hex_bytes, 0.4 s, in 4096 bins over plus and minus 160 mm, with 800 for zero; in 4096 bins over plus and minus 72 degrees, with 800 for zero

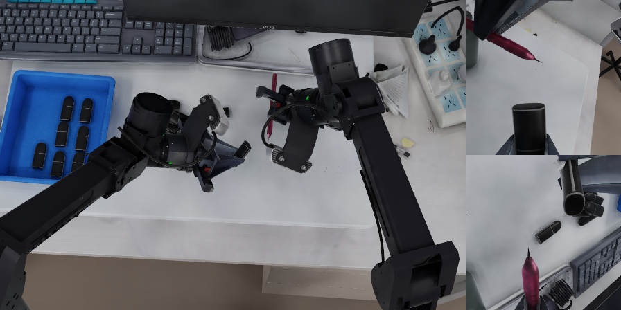R 71 975 421, -52 82 23, -82 -56 15, 8. L 3 1000 353, 88 46 9, 30 -40 -87, 20. Camera 1110, 0 94 34, 100 0 0

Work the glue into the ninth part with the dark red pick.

7AD5EA6829427D8776FFF78565D7E68776648CDE84
